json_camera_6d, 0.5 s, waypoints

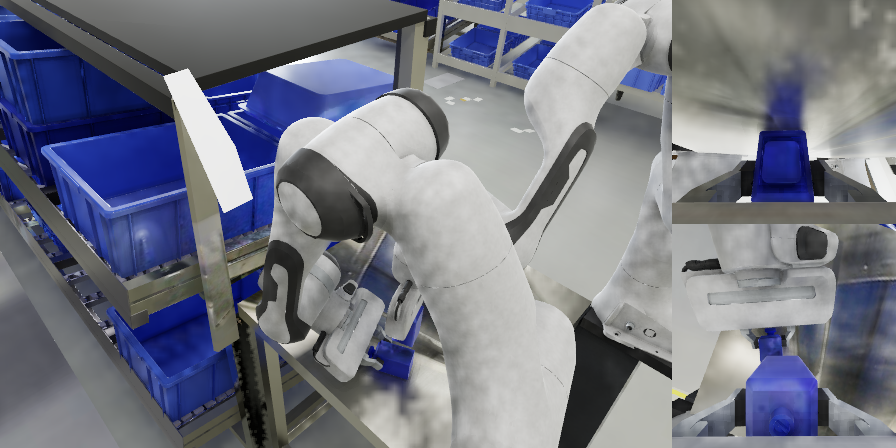R 140 170 920, -1 79 61, 44 -55 71, 46. L 91 257 985, 80 60 5, 38 -57 73, 41. Camera 843, 0 -79 -61
{"right": {"position": [0.140, 0.170, 0.920], "rotation": [-0.897, -0.278, 0.344, 0.442, -0.547, 0.711], "gripper": 0.046}, "left": {"position": [0.091, 0.257, 0.985], "rotation": [-0.463, 0.567, 0.681, 0.379, -0.568, 0.730], "gripper": 0.041}}

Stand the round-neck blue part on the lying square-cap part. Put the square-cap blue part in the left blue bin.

{"right": {"position": [0.117, 0.200, 0.929], "rotation": [-0.927, -0.235, 0.293, 0.375, -0.570, 0.731], "gripper": 0.000}, "left": {"position": [0.091, 0.260, 0.989], "rotation": [-0.463, 0.565, 0.682, 0.381, -0.568, 0.729], "gripper": 0.000}}
